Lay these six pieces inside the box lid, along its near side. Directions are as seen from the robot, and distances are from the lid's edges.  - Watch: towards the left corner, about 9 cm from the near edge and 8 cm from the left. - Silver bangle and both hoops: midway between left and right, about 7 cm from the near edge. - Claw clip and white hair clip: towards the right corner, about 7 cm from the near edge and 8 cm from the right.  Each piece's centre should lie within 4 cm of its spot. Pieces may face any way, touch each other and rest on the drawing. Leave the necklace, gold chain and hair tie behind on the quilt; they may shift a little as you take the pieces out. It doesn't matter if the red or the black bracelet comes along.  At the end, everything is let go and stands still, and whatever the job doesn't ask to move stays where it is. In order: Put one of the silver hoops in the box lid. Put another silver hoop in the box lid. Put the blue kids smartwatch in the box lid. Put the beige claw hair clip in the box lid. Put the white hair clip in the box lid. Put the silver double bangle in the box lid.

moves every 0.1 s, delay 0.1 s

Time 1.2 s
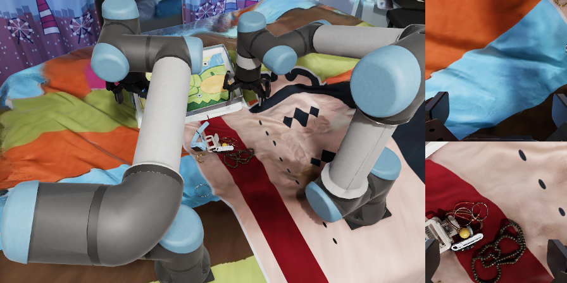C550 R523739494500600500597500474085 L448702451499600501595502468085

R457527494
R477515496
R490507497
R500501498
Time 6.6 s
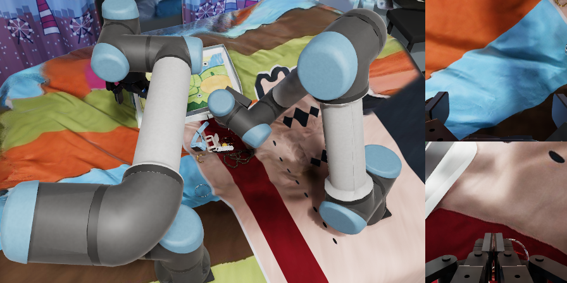C550 R512765500513585551583519447002 L448702451499600501595502468085

R461465532500502499499
R450470541501503498499
R448477543501504498499
R447489544501504497499
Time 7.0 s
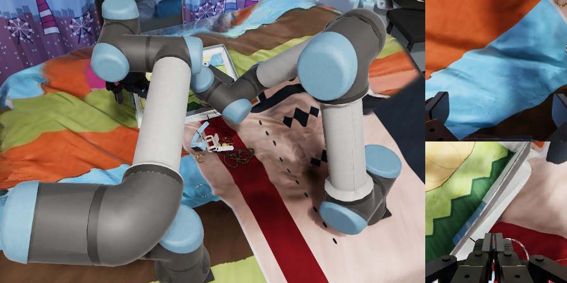C550 R496754513516584551581518444002 L448702451499600501595502468085

R448494543501504497499
R452504539501504497499
R455509537501504498499
R470518524
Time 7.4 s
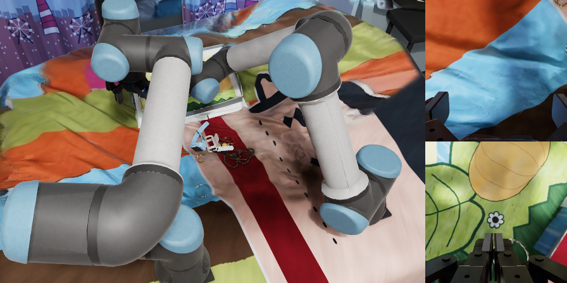C550 R478752528521583551578517440002 L448702451499600501595502468085

R482523515
R495524504
R497520502
R500513500
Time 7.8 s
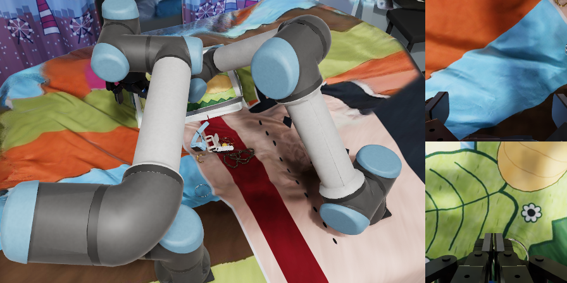C550 R473758532522583551578517440002 L448702451499600501595502468085

R500509499
R501506499499500499514
R501505499499500499510
R501504499500500499510
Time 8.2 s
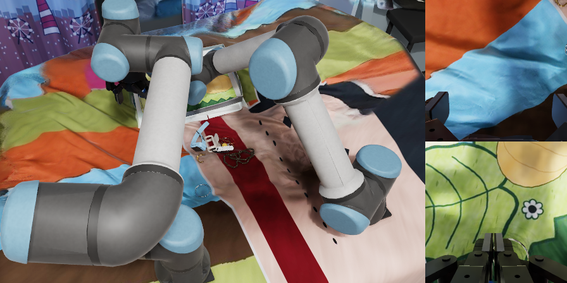C550 R473760532522583551578516440007 L448702451499600501595502468085

R501504500
R501504500
R500503500
hold
